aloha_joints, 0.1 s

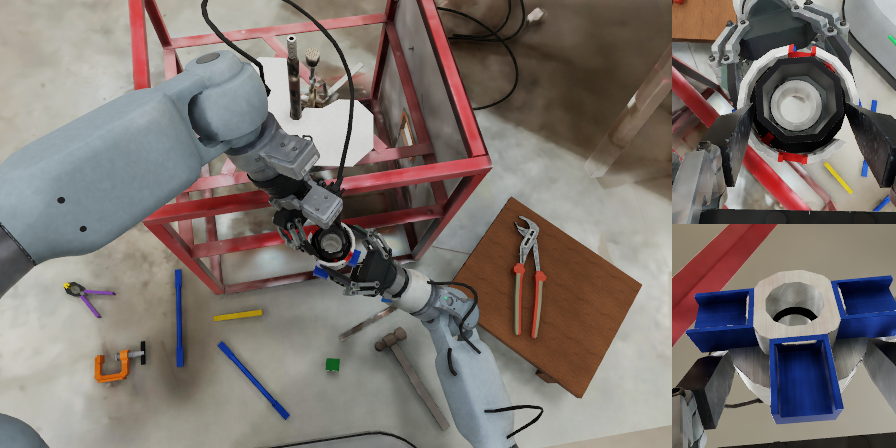R joints -78 67 29 109 -129 -19 59, 379 -84 583, 38 72 58, -89 46 1, 76. L joints -69 -75 99 -83 -75 -2 74, 383 -77 598, -33 -37 -87, -74 67 -1, 60. Camera 170 -26 1297, 32 -9 -94, -14 -99 5
[-1.205, -1.316, 1.721, -1.453, -1.302, -0.037, 1.289, 0.59, -1.356, 1.161, 0.505, 1.898, -2.248, -0.328, 1.021, 0.75]

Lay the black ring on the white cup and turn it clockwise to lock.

[-1.226, -1.314, 1.707, -1.427, -1.320, -0.031, 1.336, 0.64, -1.356, 1.162, 0.501, 1.891, -2.258, -0.331, 1.021, 0.34]
